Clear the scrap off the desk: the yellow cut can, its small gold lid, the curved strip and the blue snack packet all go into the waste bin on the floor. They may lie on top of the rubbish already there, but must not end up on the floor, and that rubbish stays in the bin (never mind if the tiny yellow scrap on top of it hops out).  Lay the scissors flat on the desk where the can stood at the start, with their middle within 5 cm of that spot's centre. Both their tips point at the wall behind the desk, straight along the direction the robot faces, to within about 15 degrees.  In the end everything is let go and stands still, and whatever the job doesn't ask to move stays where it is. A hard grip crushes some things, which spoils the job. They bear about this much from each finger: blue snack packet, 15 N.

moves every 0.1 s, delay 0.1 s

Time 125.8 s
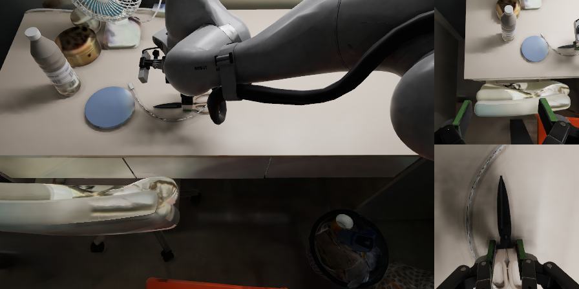C562 R480675372490599498496502600033e569566298 L391578317499586550600501501090e412537166

R500500500500499500477
R500500500500499500477
hold
hold
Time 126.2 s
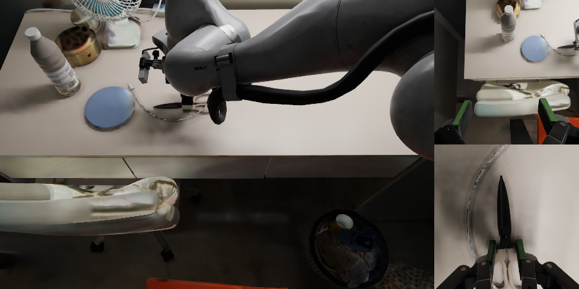C562 R480675372490599498495502600033e569566298 L391578317499586550600501501090e412537166

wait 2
R497499502
R494498505
R490498509
R487500512
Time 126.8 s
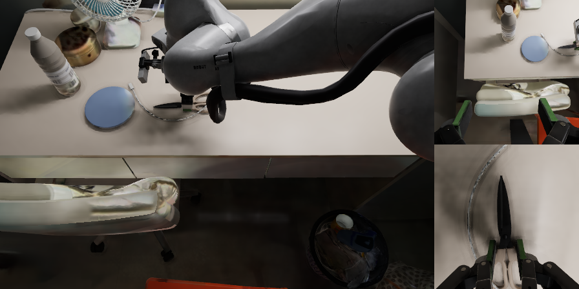C562 R480674373490599497494502600033e568567298 L391578317499586550600501501090e412537166

R485502514
R484504515
R484505515
R484504516
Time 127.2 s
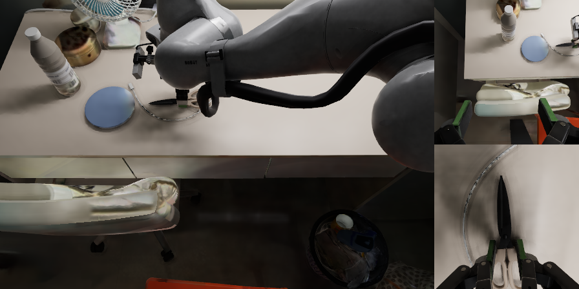C562 R476674375491600497494502600033e565571298 L391578317499586550600501501090e412537166

R486504514
R489503513
R492503510
R494503509
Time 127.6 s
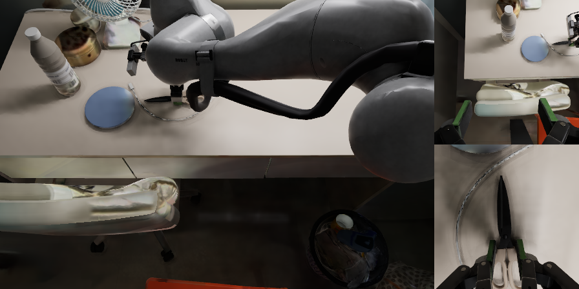C562 R473674378491600497494502600033e561576298 L391578317499586550600501501090e412537166

R493481510
R492459511
R493460510
R494470507
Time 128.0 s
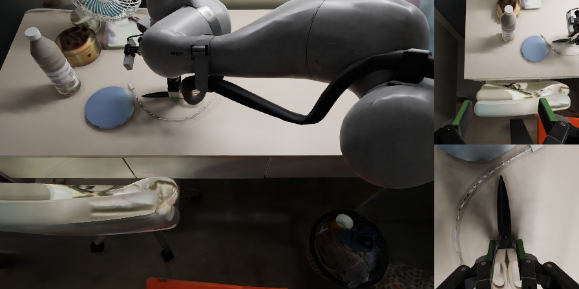C562 R471667380490600497494502600032e560577297 L391578317499586550600501501090e412537166

R497485503
R499497501
hold
hold
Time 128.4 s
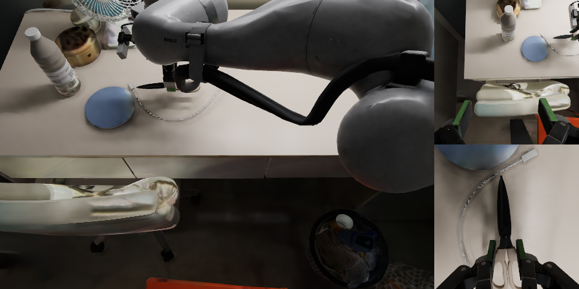C562 R470664381490600498494502600032e560576297 L391578317499586550600501501090e412537166

hold
R514501495500508501490
R528500490500514501490
R542500485500520501490
R552496478500523500490
R548492476500519499490
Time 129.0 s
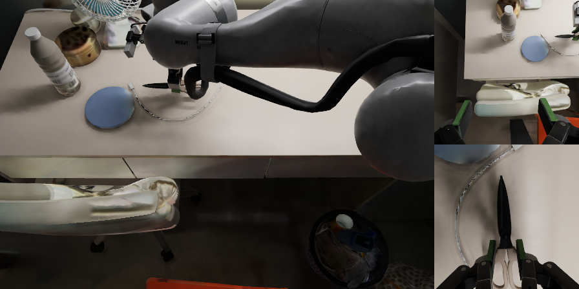C562 R477666381488599499509502600032e565569297 L391578317499586550600501501090e412537166

R550491472500520499490
R550492470500521499490
R543495473500519499490
R548496474501520499490
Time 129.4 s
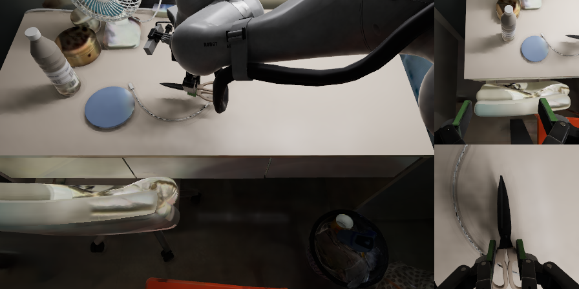C562 R488664376488599500526503597032e574557296 L391578317499586550600501501090e412537166

R551496475501521499490
R546496479502519499490
R549495478502520499490
R551494477502522499490
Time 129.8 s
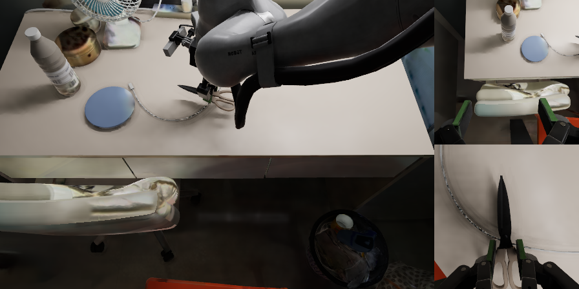C562 R499665372489599502542503591032e580547293 L391578317499586550600501501090e412537166

R545494479502520499490
R549494478502521499490
R551493477502522499490
R545493480502520499490
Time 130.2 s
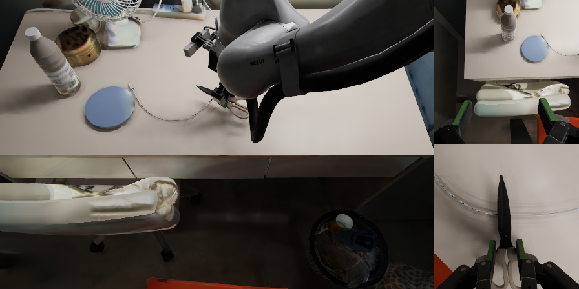C562 R510665368490599504558503582032e584540289 L391578317499586550600501501090e412537166

R548493479502521499490
R550493478502522500490
R544493480502520500490
R548493479502521500490
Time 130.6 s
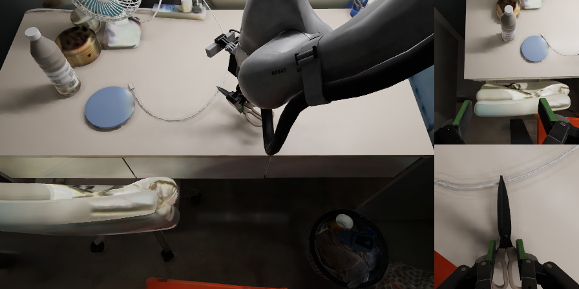C562 R521665364491599505571503570032e587534284 L391578317499586550600501501090e412537166

R550492478502523500490
R544492481503520500490
R547492480503521499490
R549492478503522499490
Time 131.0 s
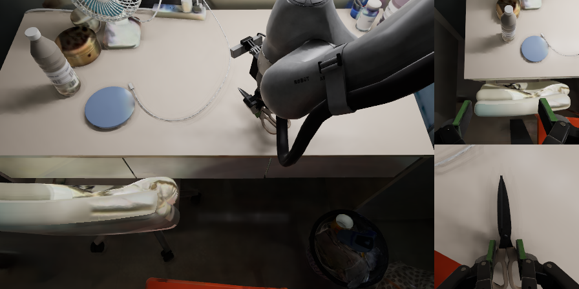C562 R532665360493600507582502557032e589529280 L391578317499586550600501501090e412537166

R543492480502520500490
R546491479503521500490
R549491479503523500490
R543491481503520500490
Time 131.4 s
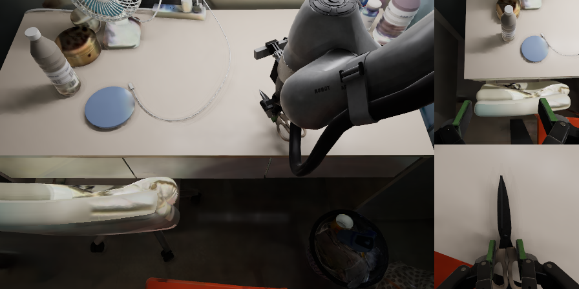C562 R543665356495600508591501541032e591525275 L391578317499586550600501501090e412537166

R546491479503521500490
R548491478503522500490
R542491481503520500490
R545492479503522500490
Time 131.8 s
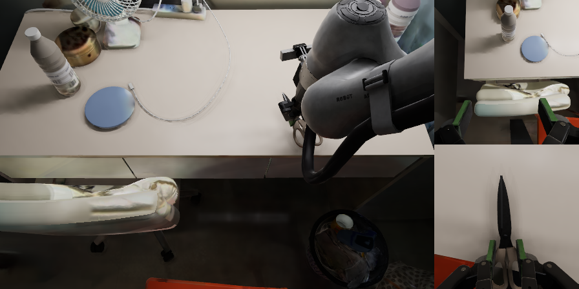C562 R555665352497600509597501524032e593522270 L391578317499586550600501501090e412537166

R544493479503523500490
R538494482503520500490
R531501484503516500490
R523507487503512501490
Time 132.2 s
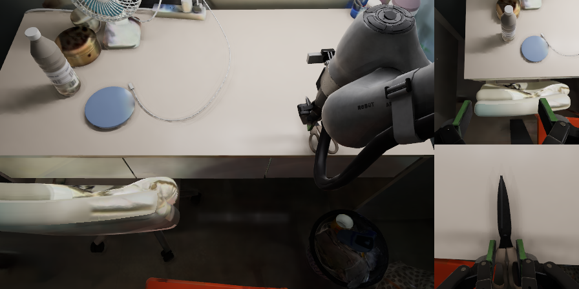C562 R565666349499600509600500508032e595520267 L391578317499586550600501501090e412537166

R518511490503509501490
R515512492503507500490
R512513494503506500490e496502503
R510512496503505500490
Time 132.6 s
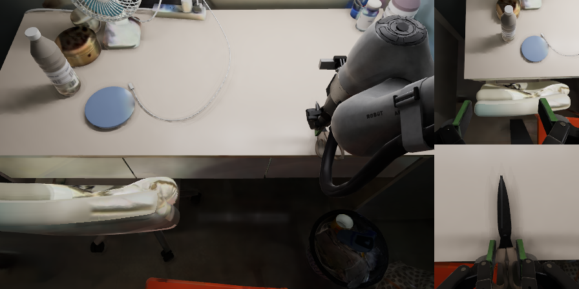C562 R569669347500600509600500502032e595520267 L391578317499586550600501501090e412537166

R507511496503504500490
R504510496503504500490
R503510497503504500490
R503509498503503500490
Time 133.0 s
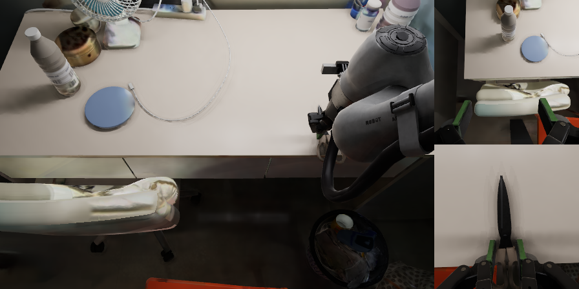C562 R570672346500600510600500500032e594521269 L391578317499586550600501501090e412537166

R503507498502503500490
R503506498502503500490
R503503499503503500490
R503501500503503500490
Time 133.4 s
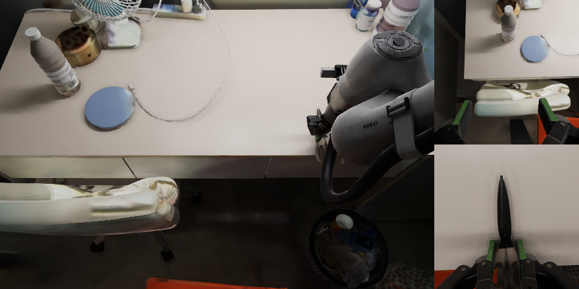C562 R570674346500600509600500500032e594522271 L391578317499586550600501501090e412537166

R503501500503502500490
R503500500503502500490
R503500500503502500490
R503501498
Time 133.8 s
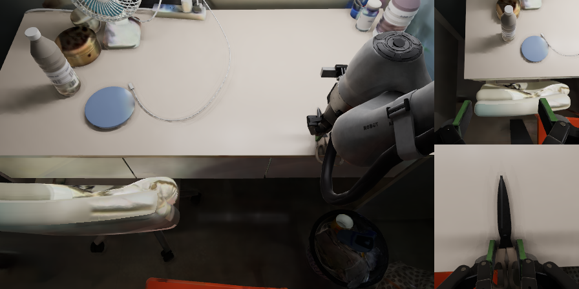C562 R570674346500599511600500499032e594522271 L391578317499586550600501501090e412537166

R502501497
R501500497
hold
hold
